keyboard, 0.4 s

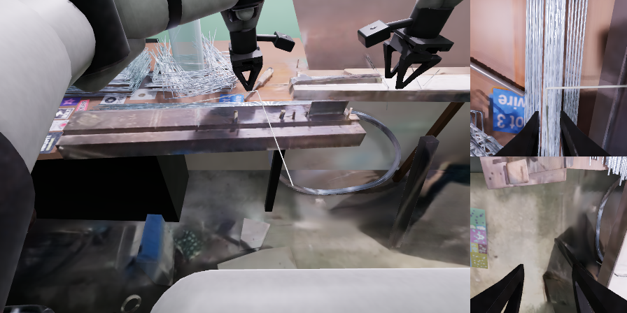R 344 241 465, 0 100 0, -2 0 100, 43. L 33 295 538, 13 99 2, 11 1 -99, 18. Base. Camera 369, 0 72 70, 100 0 0

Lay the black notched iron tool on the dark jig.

L> a24 r64 s34 e1 z2 B 0 0 -0.1
